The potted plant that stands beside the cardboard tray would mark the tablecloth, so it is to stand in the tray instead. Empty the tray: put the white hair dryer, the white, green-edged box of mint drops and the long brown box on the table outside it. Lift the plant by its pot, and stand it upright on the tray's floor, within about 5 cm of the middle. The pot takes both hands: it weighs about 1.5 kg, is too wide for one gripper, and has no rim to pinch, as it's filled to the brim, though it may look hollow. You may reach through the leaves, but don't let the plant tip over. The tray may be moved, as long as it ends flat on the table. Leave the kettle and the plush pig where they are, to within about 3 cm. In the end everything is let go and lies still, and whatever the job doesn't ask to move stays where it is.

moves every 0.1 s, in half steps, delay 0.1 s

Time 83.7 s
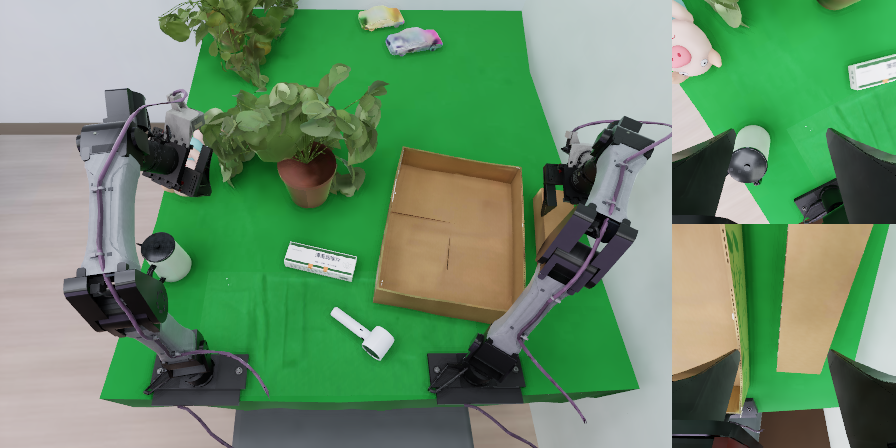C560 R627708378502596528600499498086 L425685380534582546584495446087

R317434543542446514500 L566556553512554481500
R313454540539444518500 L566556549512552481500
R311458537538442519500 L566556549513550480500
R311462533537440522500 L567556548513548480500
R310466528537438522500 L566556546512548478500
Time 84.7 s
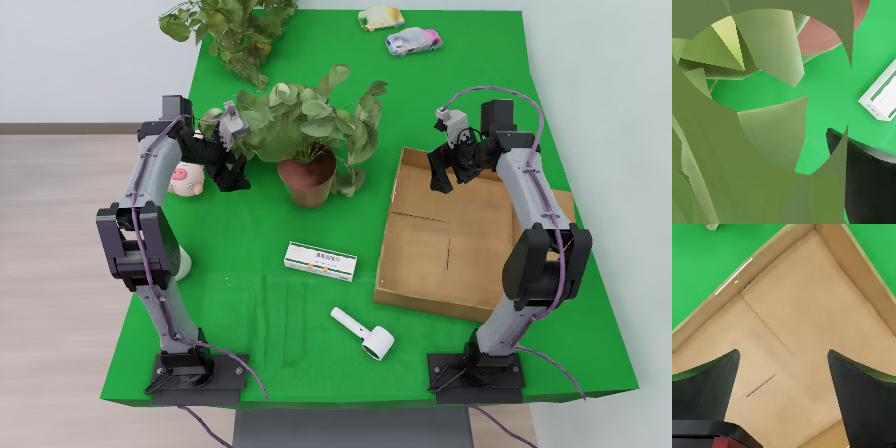C560 R560704397456575549576502565086 L445707403568566532545497411087

R317520517520442528500 L560550536517536478500
R318514518520444528500 L556540529516530481500
R318512521520444528500 L552534527516528481500
R326520519520446528500 L546528521512522485500
R334516521520448528500 L541526517509516488500
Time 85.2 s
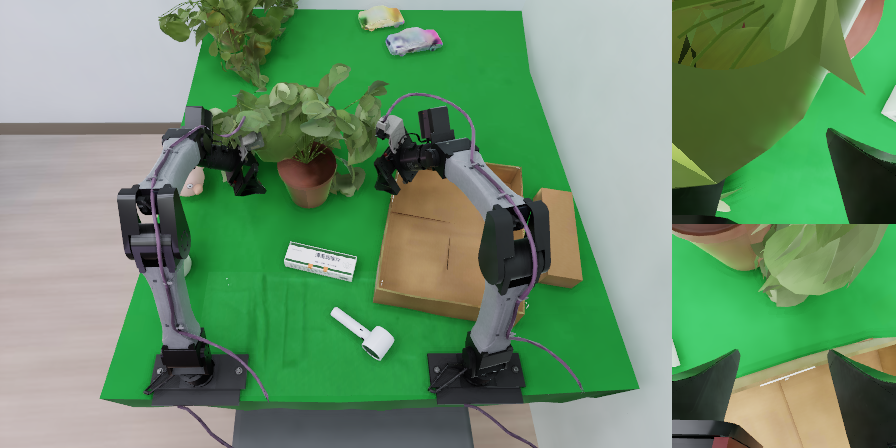C560 R522715406429560537547500588086 L454720409579557523528500404087

R364520512515458524500 L536520516506512491500
R387524504510466520500 L531518509505510492500
R423518498506476513500 L525518506502508492500
R444506497506482510500 L523514502502508492500
R462480500509486511500 L518512498500508493500
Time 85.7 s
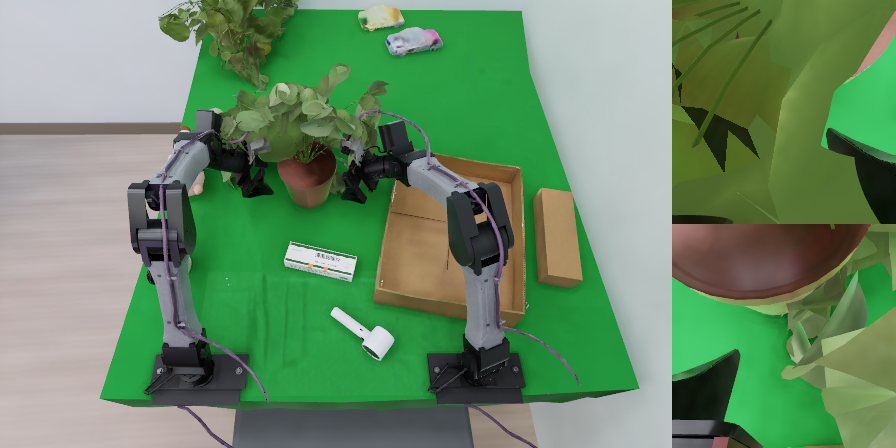C560 R504730407421555525532502595086 L457724411581555522524503403087

R469464500511488510500 L517508497499506494500
R472458501509490511500 L515506498499506494500
R474458500508490509500 L515504498499506494500
R474458500508490509500 L513504499499506494500
R474460500508490509500 L513502499499504494500
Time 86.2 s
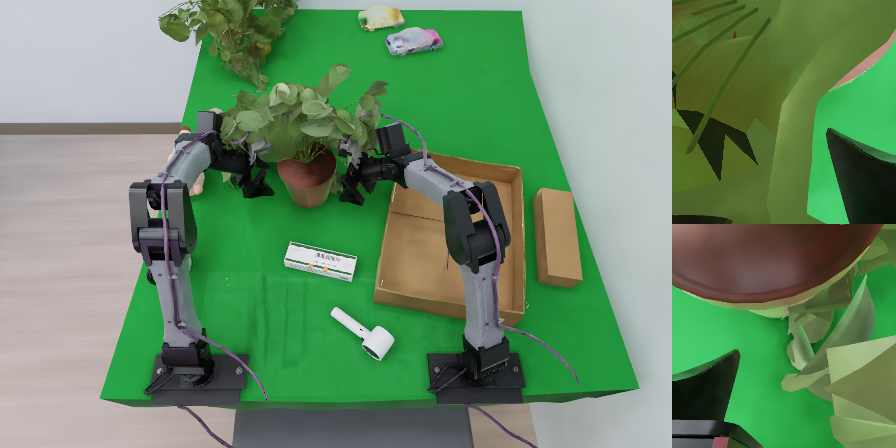C560 R504730407420554525531502595086 L458725411581555521523503403087

R475462497508490509500 L513500499500504493500
R475462497508490509500 L513500499500504493500
R475462497508490509500 L513500499500504493500
R475462497508490509500 L514500496499504494500
R475462497508490509500 L514500496499504494500
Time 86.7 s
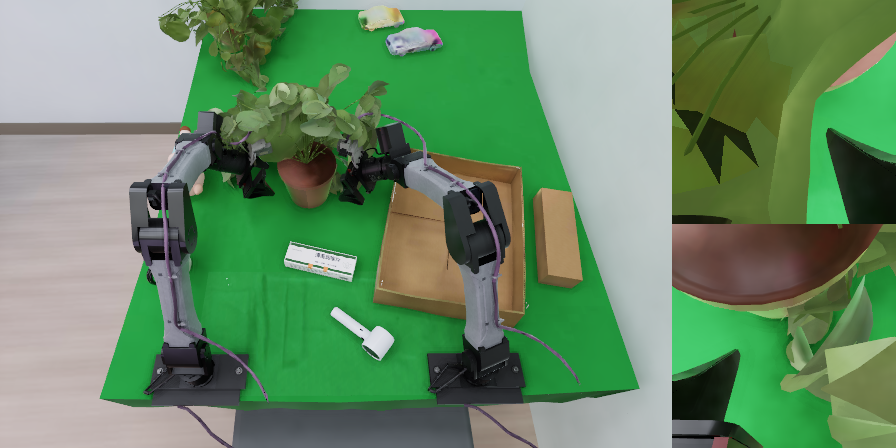C560 R504730407420554525531501595086 L458725412581555521523504403087

R478464499507492507500 L514500496499504494500
R484470501506494506500 L514500496499504494500
R494478501505498504500 L514500496499504494500
R497484502 L514500496499504494500
R497486499 L512500497499504494500
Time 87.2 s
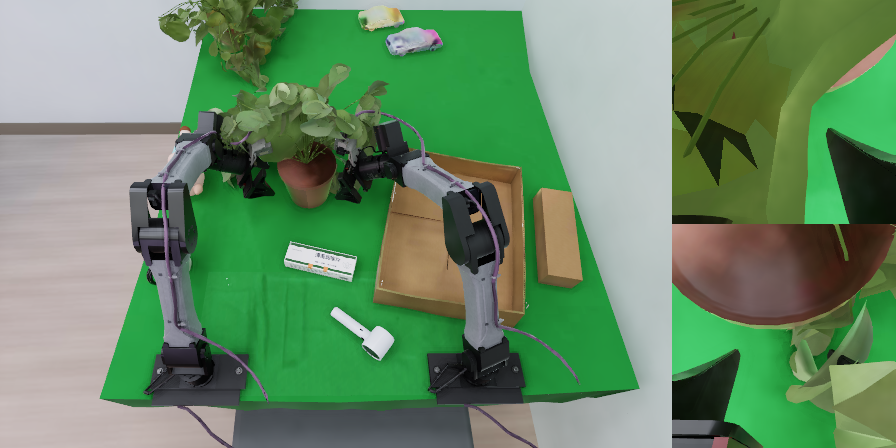C560 R501727407417551523527500596086 L458725411581555521523503403087

R499486498 L506502499
R499488498 L503502501
R499488498
R499488498
R499488498
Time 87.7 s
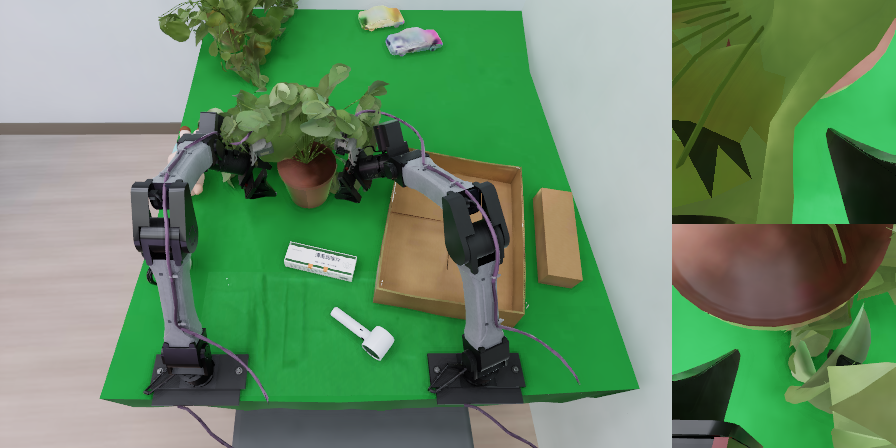C560 R501727407417551524527500596086 L460725411583553520522502402087

R499488498
R499488498
R499488498
R499488498 L499496503
R499488498 L499496503
R500488500
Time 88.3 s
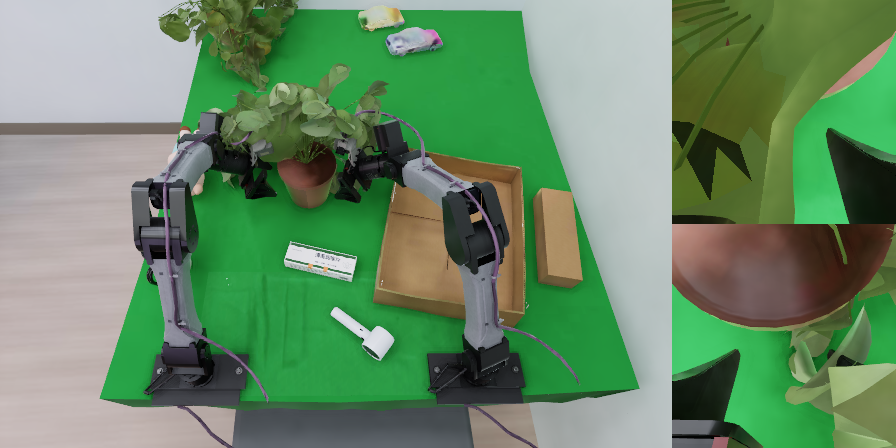C560 R501727407417551524527500596086 L460725411583553519521502402087

R500490500
R482502497 L522518494498500501500
R462516495 L544536484496500500500
R451528497 L556548480491500501500
R454544502492502495500 L554552476483498503500
R463548509491504496500 L541536486487496501500
R462546507491502496500 L532532487487496501500
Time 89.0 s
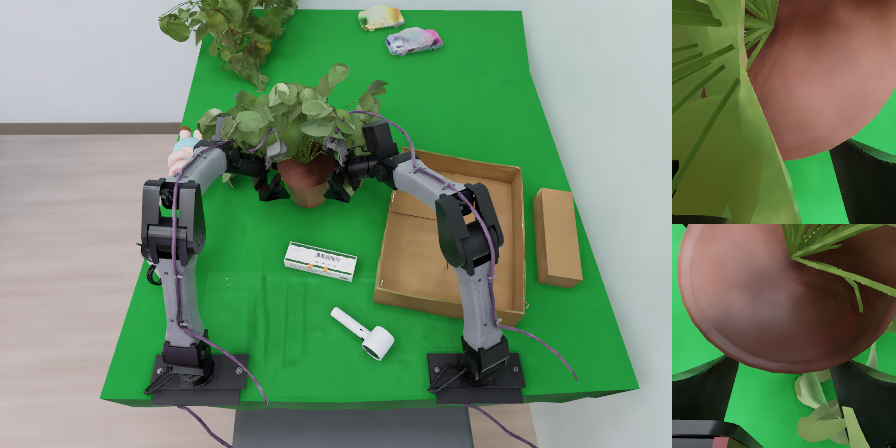C560 R493725407415548524526496597086 L469728412584551519518506402087

R449534482491492501500 L545522470485504495500
R435520467493484507500 L563512461488512491500
R418498452496476512500 L580490450491522482500
R403478435499466517500 L598470442493530474500
R397448432505462523500 L607442441499534468500
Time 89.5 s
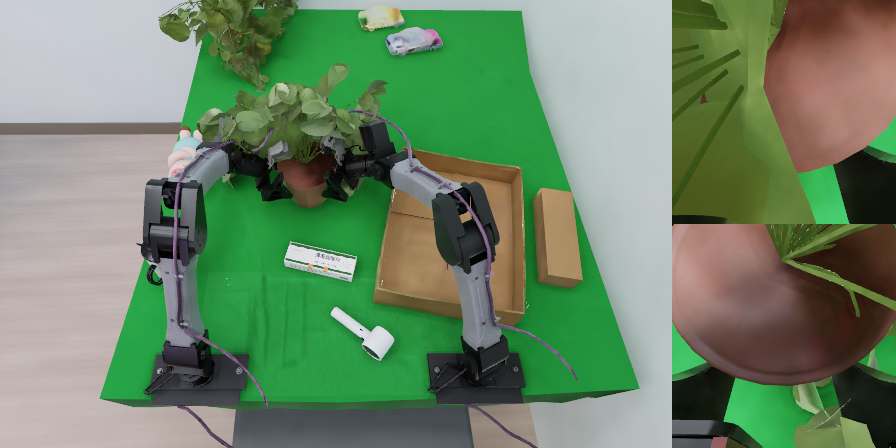C560 R492726408416548525527497596087 L470729412584551519520503402088

R391418431511458529500 L613414439506538464500
R390386432516456533500 L615386443512540459500
R391358434522456536500 L616358447519542455500
R392338433525456536500 L618340443519542455500
R394320432525454536500 L620322442522542456500
R404306428525454536500 L624304438522544456500
R410292427526454538500 L629288434524544455500
R410298431529456539500 L627290440529544452500
R406304436531456539500 L626296445531542451500
R403312438530454540500 L622302446531542451500
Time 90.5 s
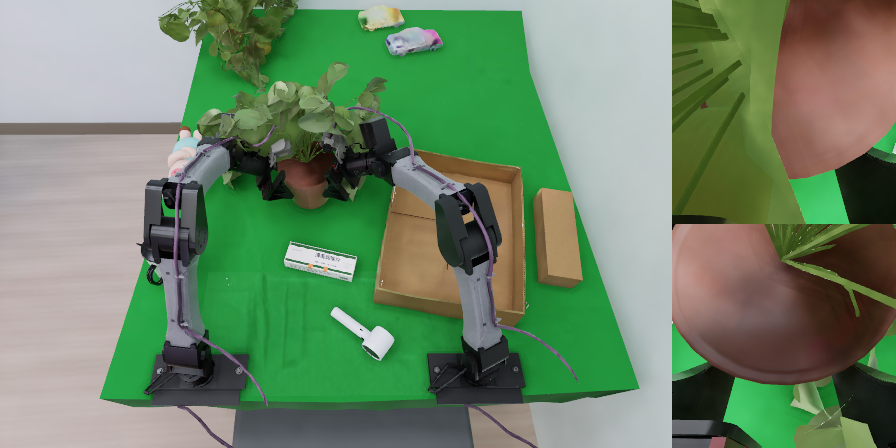C560 R493723407417550523527499596087 L471726411583553517520500402088

R402318436530454540500 L622308446529542452500
R402320436530454540500 L622312446529542452500
R402322436528454541500 L622312446531542451500
R402322436527454540500 L622312446529542452500
R401322435527454540500 L621312444529544452500
R401322435527454540500 L620312442529544452500
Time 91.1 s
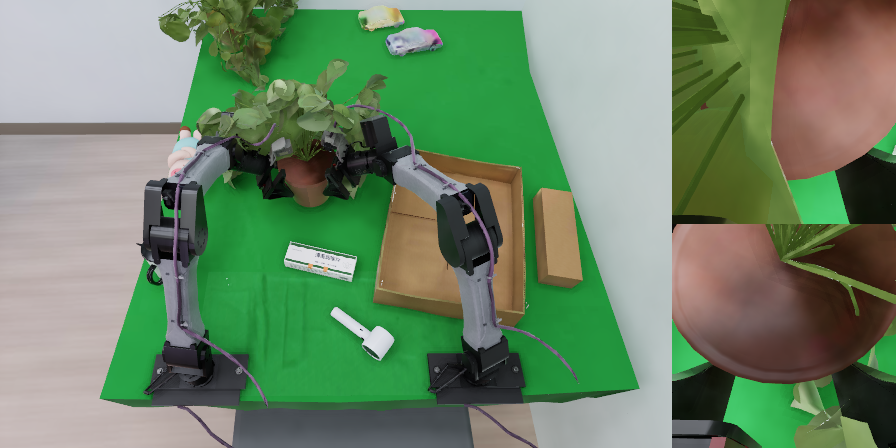C560 R493722407417550524527498596087 L471726411583553518521500402088

R401324435527454540500 L618312443529544452500
R401326435527454540500 L620314442529544452500
R401326435527454540500 L621314444529544452500
R418314424524456539500 L631292435529544452500
R434302416523456537500 L642270426529544452500
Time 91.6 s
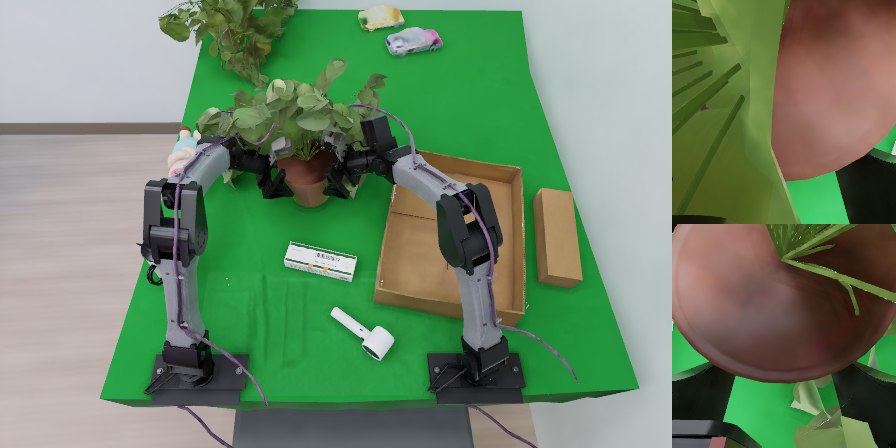C560 R493722407417550524526499596087 L471725411583553518521500402088

R458288409521454538500 L661250414530544453500
R473280404523454540500 L671236408533544454500
R489286399521454541500 L684238398531544455500
R501300391518454541500 L690248389528546457500
R509320386515456540500 L697276381522546460500
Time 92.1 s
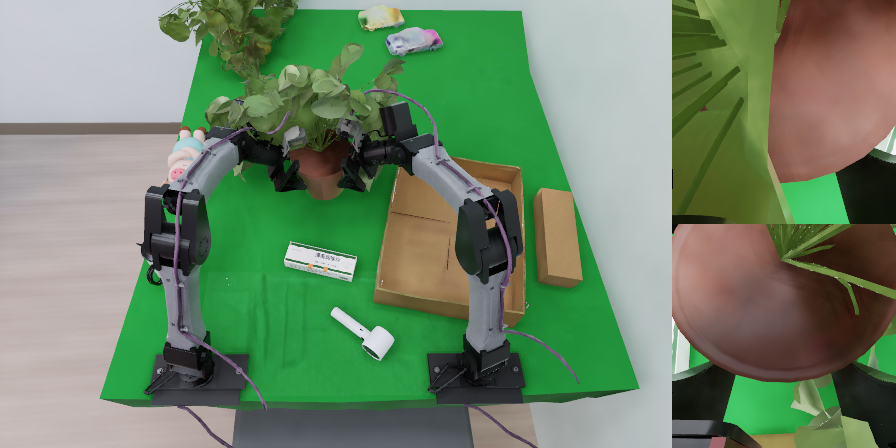C560 R506705403417550526528496596087 L484709407584552518520502402088

R513338384514456541500 L697296378519546462500
R511350385515456543500 L694312373517546463500
R513356388516456544500 L692320374518544465500
R514362390517458543500 L693326371518544465500
R515368394518458545500 L693334371518544465500
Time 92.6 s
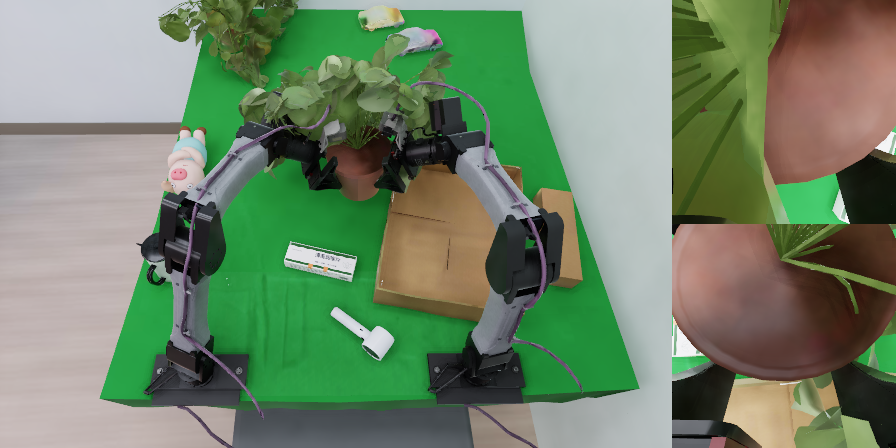C560 R529695394418550529532498595087 L507700399584553514515501401088

R517380402520460547500 L693346371517544463500
R517392410518462548500 L693360371516544464500
R517414421516464549500 L691374368514542465500
R516424431515466552500 L690378366514538465500
R516438443517470553500 L687384365516536464500
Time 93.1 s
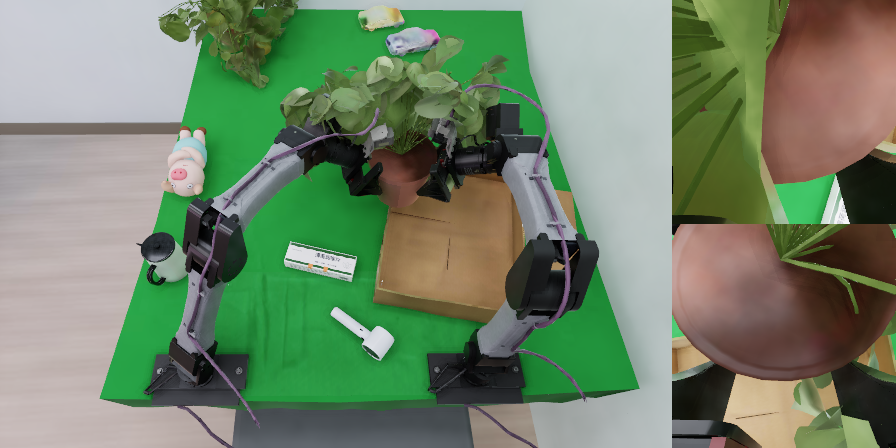C560 R550692386419550531535498594087 L528696392584552511512501401088

R518446453519476557500 L684384365517536463500
R514460465521482557500 L678390369519536462500
R511476477521486557500 L671396370519536462500
R502492487523490556500 L657410374517536463500
R497500495524496554500 L650418374515538463500
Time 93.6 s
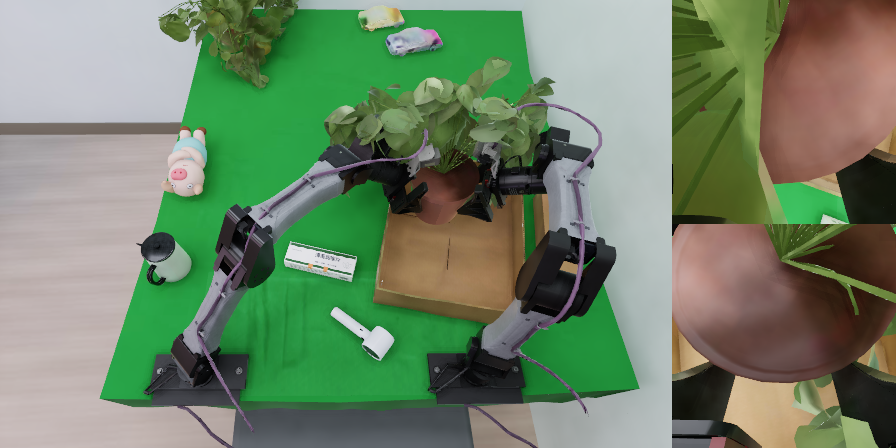C560 R572698377421551533537498593087 L551702384584553510510501401088

R482504502524498554500 L633426377515540463500
R474504507524500554500 L623430379513542464500
R461502513524500554500 L607426384513540464500
R451502516523500552500 L600422388512540462500
R442496517523500552500 L591412389512540462500
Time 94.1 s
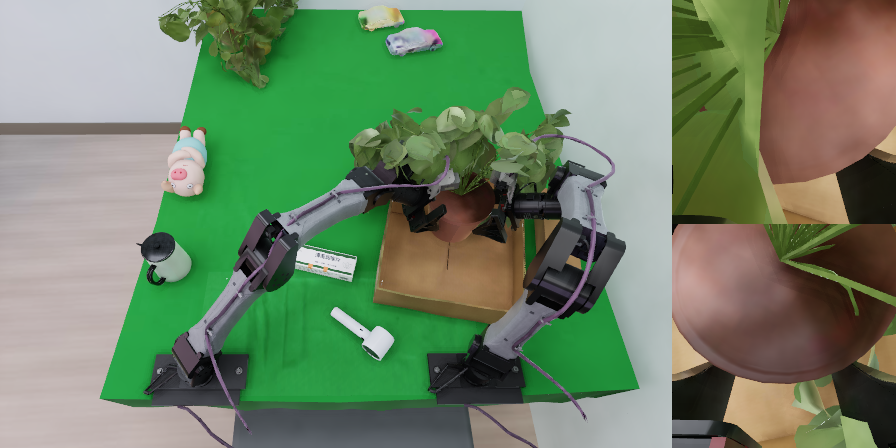C560 R584714373422551536540497591087 L563718381584553508507503400088

R437494516519498554500 L587406390510540463500
R431488514517496553500 L583398387507538463500
R431484517518496552500 L582392390509538461500
R426474518519498549500 L579382392511538460500
R426468518519498549500 L579376392511538460500
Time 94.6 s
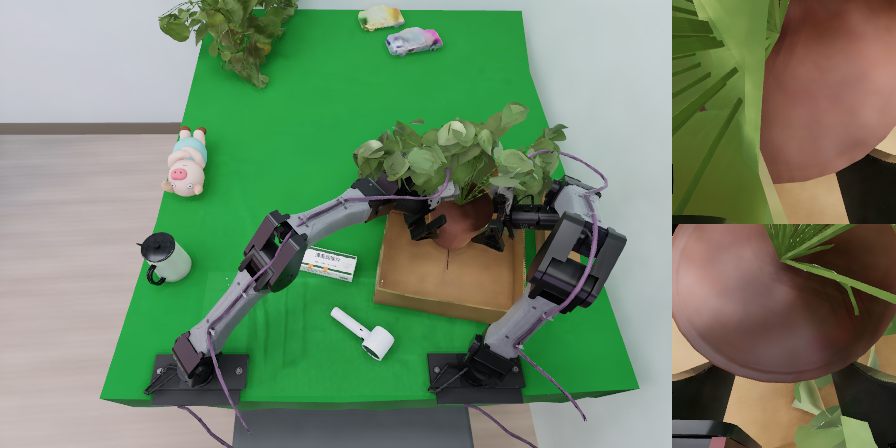C560 R585723373421549537541497591087 L564726380584553507506504400088

R426470513515496547500 L578390390507538465500
R424474510511494545500 L574408388503536470500
R431486507508494540500 L566434398501532476500
R440496502504494533500 L556460409498526482500
R454506498500494523500 L544482426496520490500
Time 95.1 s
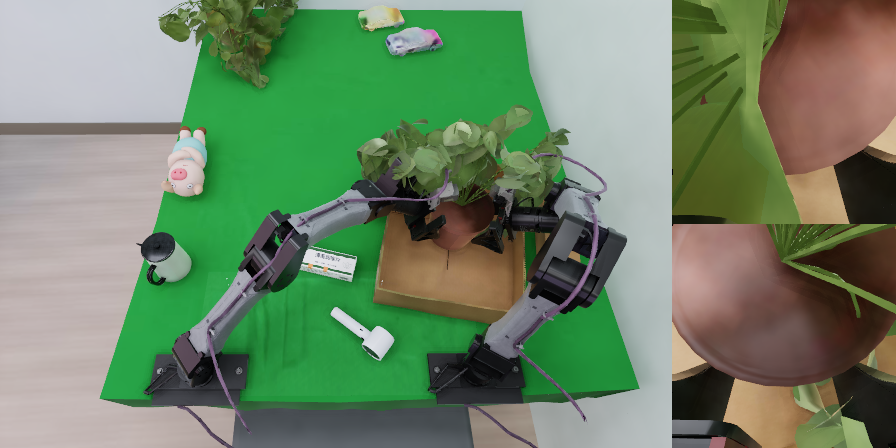C560 R586723373422549538542497591087 L564726381585552507506504400088

R465518493498494515500 L529506444496512498500
R483524492496496509500 L511514468498504501500
R499530487494498501500 L493524493499496506500
R499528487494496501500 L494524490499496506500
R497528488493498504500 L495522489499496506500
R497528488493498504500 L496516490
R496528486491498505500 L497512492
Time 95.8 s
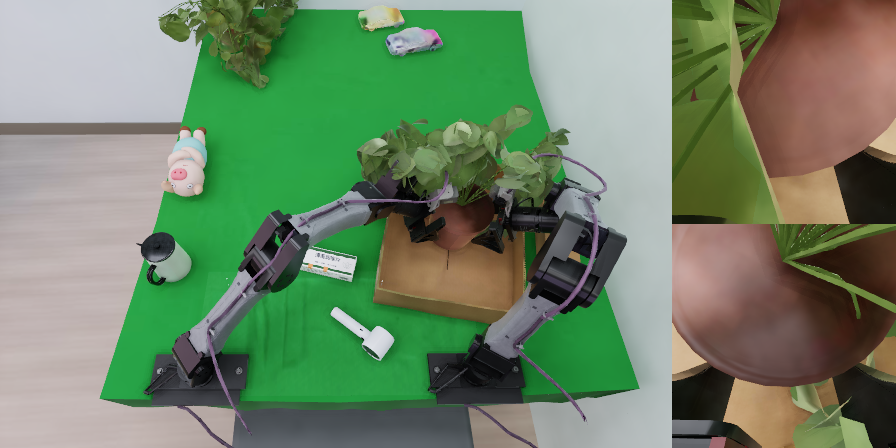C560 R586724373422549538541494591087 L564728380585553507506503400088

R496528486490500504500 L497512492
R497528488490500504500 L497512492
R496528486489500505500 L497512492
R495528484489500505500 L497512492
R495528484489500505500 L497506495
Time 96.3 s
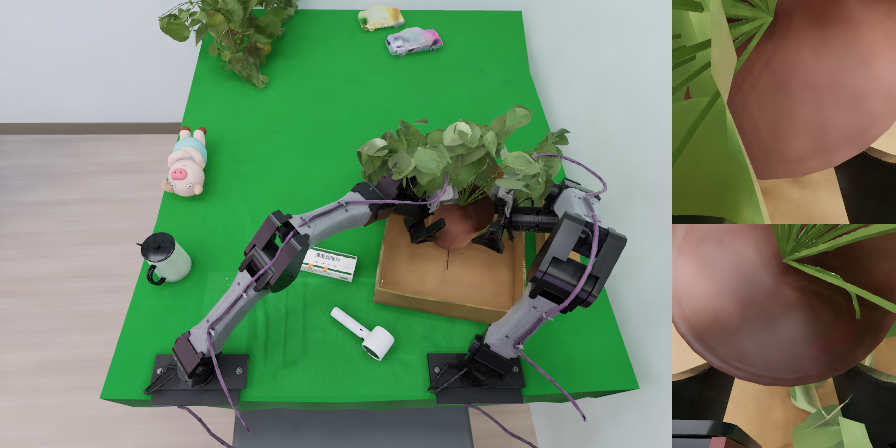C560 R586724374422549538540494591087 L564730379584554507506503400088

R498528485489500505500 L499496498
R496528486489500505500 L498490501
R496528486489500505500 L499488503
R495528484489500505500 L498488504
R496528486489500505500 L499488503
R495528484489500505500 L499488503
R496528486489500505500 L498488504
R496528486489500505500 L499488503
R495528484489500505500 L499488503
R496528486489500505500 L499488503
R495528484489500505500 L499486503
R495528484489500505500 L499486503
R495528484489500505500 L498488504
R495528484489500505500 L498488504
R495528484489500505500 L499486503
R496526486489500505500 L498486504
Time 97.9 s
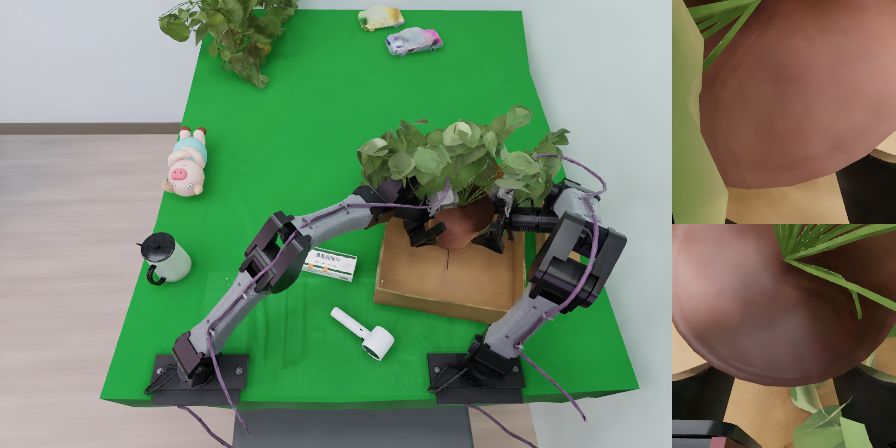C560 R586724373421549538540494591087 L564731379583555507507503400088

R498520489491500505500 L498486504
R510500486495506503500 L478470499
R523482484497512502500 L457456496501496497500
R541460472498520501500 L419424487502492496500
R561440462500528500500 L395386483506490491500
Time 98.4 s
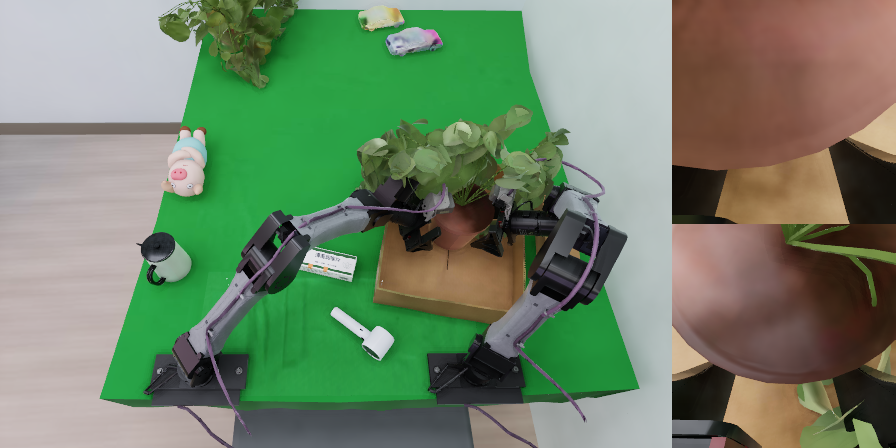C560 R588726371421549538544500590087 L558734374581558506507500400088

R573418455503534498500 L373366477508486490500
R578406452506538494500 L357366482508482490500
R574404456507536493500 L355384482505482492500
R572402460508534490500 L359402474504482495500
R563412468508530490500 L374420472503484498500
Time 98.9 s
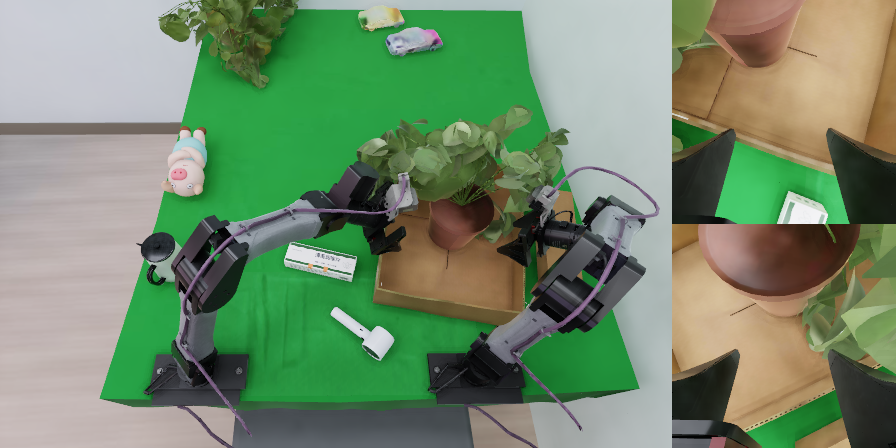C560 R600713361431549554563503578087 L534713365583555512513503401088

R555420471506526491500 L386430472503486498500
R544432475505520492500 L411446482503486498500
R538442481506516491500 L428458490502488499500
R525456491506510491500 L453476501500490500500
R517466497506506491500 L470488509500492500500
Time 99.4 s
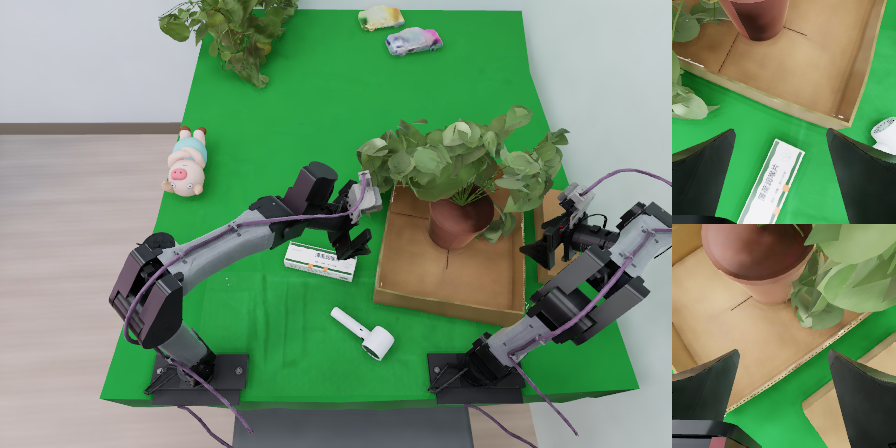C560 R608703356440549563573503568087 L517701358583554517519503402088

R511472498506504491500 L481494512500494500500
R511472498506504491500 L481494512500494500500
R511472498506504491500 L481494512500494500500
R511474498505504492500 L481494512500494500500
R511474498505504492500 L483494511
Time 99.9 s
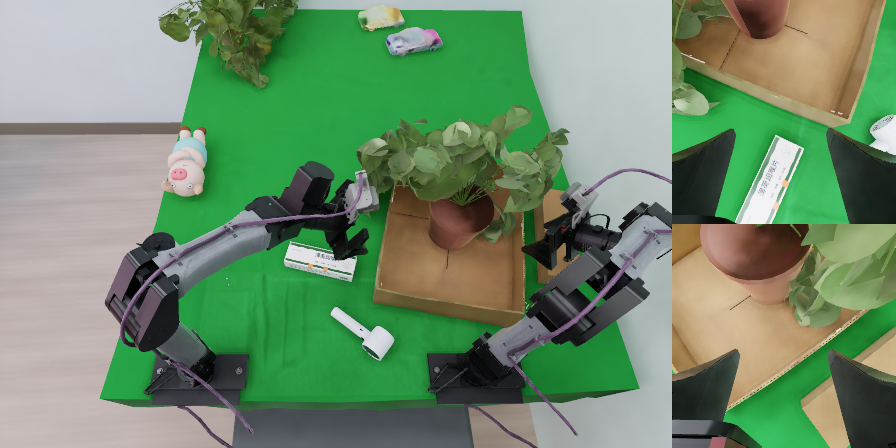C560 R608702356440549564574502567087 L516701358582554518519503402088

R511474498505504492500 L483492511
R511474498505504492500 L483492511
R511474498505504492500 L483492511
R511474498505504492500 L483492511502494499500
R508478497503502493500 L483492511
R503486498 L487492510
R502496499 L489492509
L489492509
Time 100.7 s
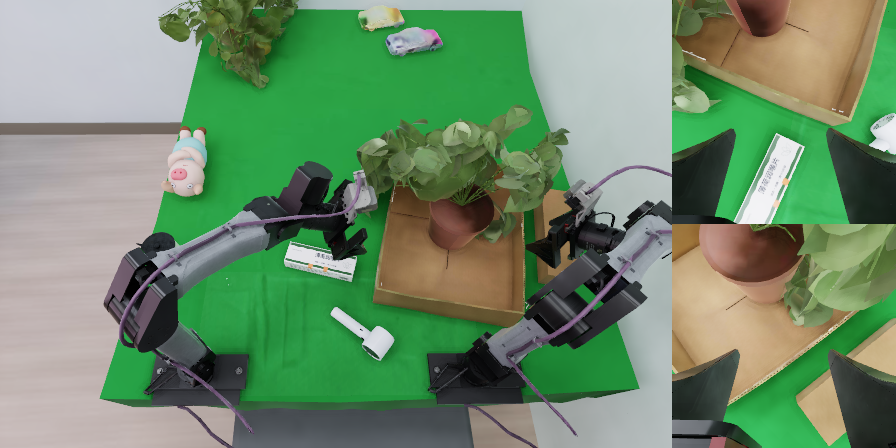C560 R609699356443549566575499567087 L515701358582554518520503402088

L489492509
L489490509
L489490509
L493490507
L494494506
L494494506
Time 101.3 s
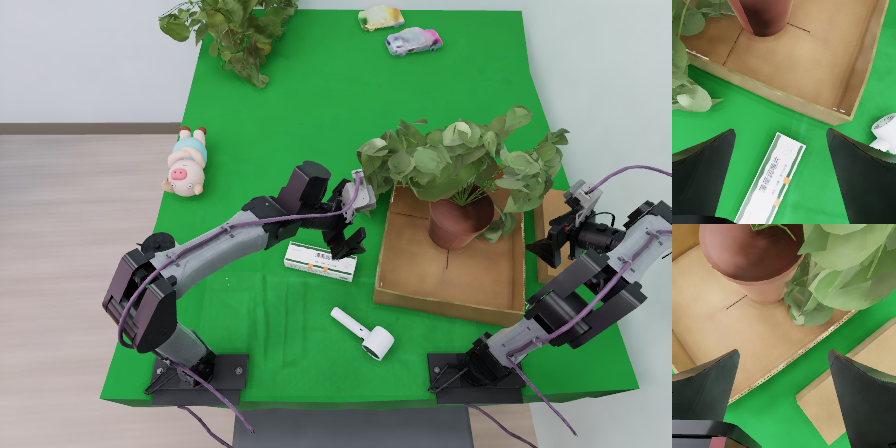C560 R610699356443550565575499566087 L514701358582554519520503402088

L494494506
L494494506
L494494506
L494494506
L496496505
L498496504
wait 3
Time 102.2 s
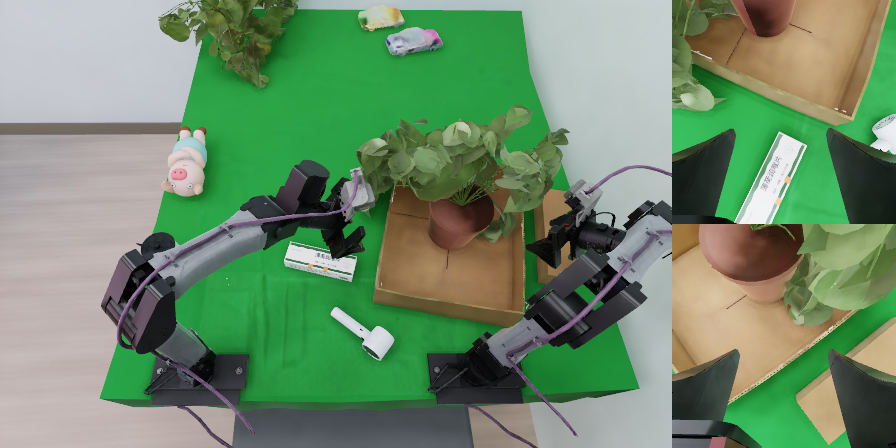C560 R610699356443550565575499566087 L514700359582553520521504402088

hold
hold
hold
hold
hold
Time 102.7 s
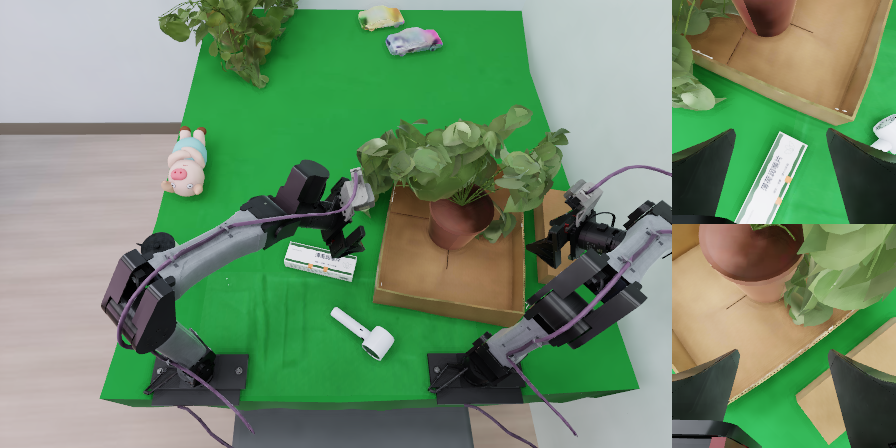C560 R610699356443550565575499566087 L514700359582554520522504402088

hold
hold
hold
hold
hold
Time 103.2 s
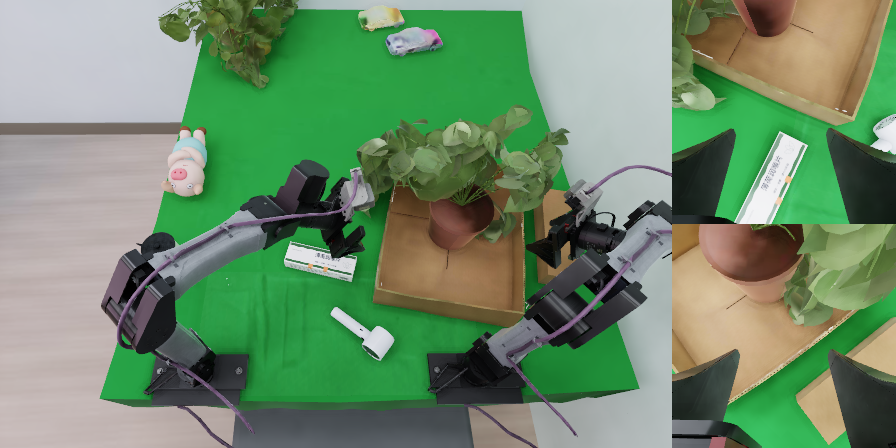C560 R610699356443550565575499566087 L514700359582554520522504402088

done
